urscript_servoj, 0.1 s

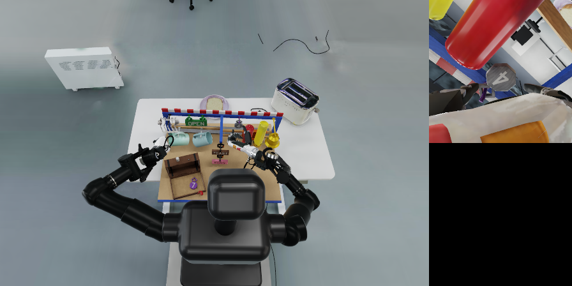R joints 41 -22 54 95 102 -28 18, 526 -78 266, 100 -1 7, 6 73 -68, 59, tips -46 107 190, -50 190 198, -51 123 149, -71 125 142, -93 128 136. L joints -98 68 11 -111 128 -41 -9, 387 348 210, -13 49 -86, 87 -36 -34, 35, tips -1 133 171, 4 192 184, 17 140 131, 32 150 122, 53 158 115. Camera -172 33 1299, 51 1 -86, 3 -100 0
servoj([0.7147, -0.3889, 0.9405, 1.6581, 1.7777, -0.4804, 0.3092]) # right
rq_move(97) # right
set_thumb([-0.046, 0.107, 0.190]) # right
set_index([-0.050, 0.190, 0.198]) # right
set_middle([-0.051, 0.123, 0.149]) # right
set_ring([-0.071, 0.125, 0.142]) # right
set_little([-0.093, 0.128, 0.136]) # right
servoj([-1.7183, 1.1797, 0.1936, -1.9397, 2.2344, -0.7195, -0.1645]) # left
rq_move(160) # left
set_thumb([-0.001, 0.133, 0.171]) # left
set_index([0.004, 0.192, 0.184]) # left
set_middle([0.017, 0.140, 0.131]) # left
set_ring([0.032, 0.150, 0.122]) # left
set_little([0.053, 0.158, 0.115]) # left

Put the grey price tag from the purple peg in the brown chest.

servoj([0.7385, -0.3869, 0.9337, 1.6233, 1.7769, -0.4833, 0.2909]) # right
rq_move(79) # right
set_thumb([-0.045, 0.108, 0.189]) # right
set_index([-0.050, 0.189, 0.198]) # right
rq_move(147) # left
set_thumb([-0.001, 0.134, 0.171]) # left
set_index([0.004, 0.191, 0.184]) # left
